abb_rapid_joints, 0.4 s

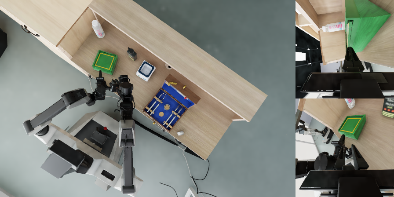R joints 34 147 -115 -1 26 17, 483 71 168, 34 80 -50, 57 -60 -56, 19. L joints -29 157 -71 -74 63 81, 495 206 68, 81 55 -21, -23 -4 -97, 0. Camera 355 -239 1499, 10 6 -99, 51 -86 0
T_ROB_R: MoveAbsJ [33.9,146.6,-114.9,-0.9,26.1,17.0], vmax, fine, tool0;
T_ROB_R: g_MoveTo 18.6;
T_ROB_L: MoveAbsJ [-29.3,157.3,-71.4,-73.7,62.7,81.1], vmax, fine, tool0;
T_ROB_L: g_MoveTo 0.0;

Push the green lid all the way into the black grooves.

T_ROB_R: g_MoveTo 19.0;
T_ROB_L: MoveAbsJ [-28.2,158.0,-73.6,-72.0,61.7,81.5], vmax, fine, tool0;
